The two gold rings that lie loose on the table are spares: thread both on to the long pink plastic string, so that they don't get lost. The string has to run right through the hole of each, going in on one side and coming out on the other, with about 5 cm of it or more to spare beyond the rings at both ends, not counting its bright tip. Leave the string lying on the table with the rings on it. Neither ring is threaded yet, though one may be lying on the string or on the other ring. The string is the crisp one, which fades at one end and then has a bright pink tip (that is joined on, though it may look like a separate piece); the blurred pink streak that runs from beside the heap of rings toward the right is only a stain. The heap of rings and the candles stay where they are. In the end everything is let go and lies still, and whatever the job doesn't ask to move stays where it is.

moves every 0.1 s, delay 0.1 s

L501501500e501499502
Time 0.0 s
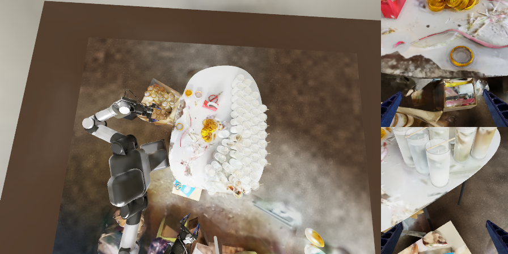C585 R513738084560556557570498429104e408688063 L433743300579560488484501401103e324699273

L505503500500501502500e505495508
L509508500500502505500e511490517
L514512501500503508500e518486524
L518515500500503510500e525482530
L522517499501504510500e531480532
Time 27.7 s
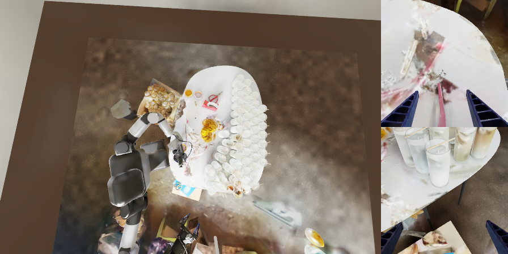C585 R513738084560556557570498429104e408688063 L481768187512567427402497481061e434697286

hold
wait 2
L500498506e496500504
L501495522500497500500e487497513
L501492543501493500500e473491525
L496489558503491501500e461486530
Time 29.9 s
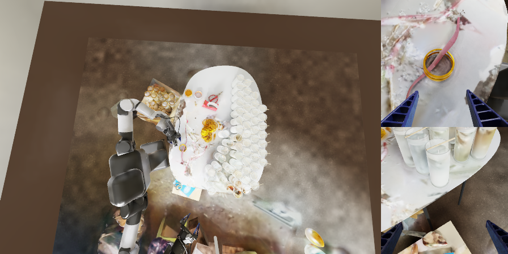C585 R513738084560556557570498429104e408688063 L471757236529575440410500456061e395683304

hold
hold
hold
hold
hold
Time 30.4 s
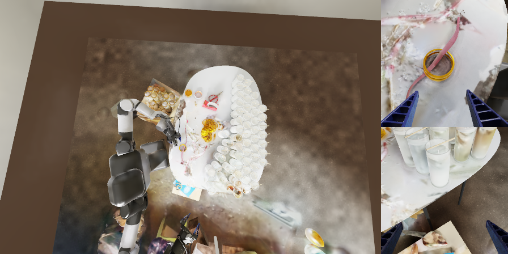C585 R513738084560556557570498429104e408688063 L471757236529575440410500456061e395683304

done
